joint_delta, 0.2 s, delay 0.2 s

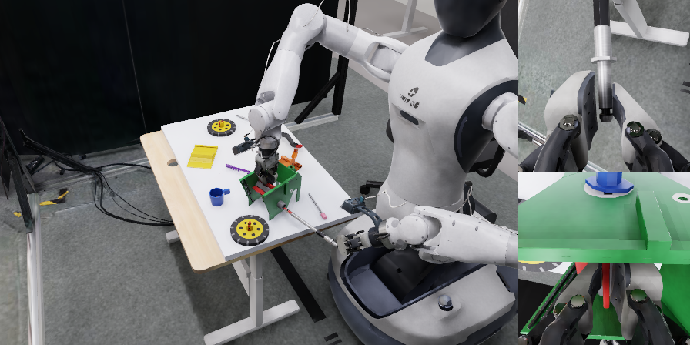R joints 27 -56 -56 -95 149 44 -28, 436 -222 104, 4 3 -100, -95 -32 -5, 6. L joints 76 -38 -28 -119 78 -6 -27, 333 73 56, 48 -59 -65, -87 -30 -38, 11. Camera 880 695 971, -32 -71 -63, -91 41 0

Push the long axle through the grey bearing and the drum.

R484487486509491483520494 L500500500500500500500489
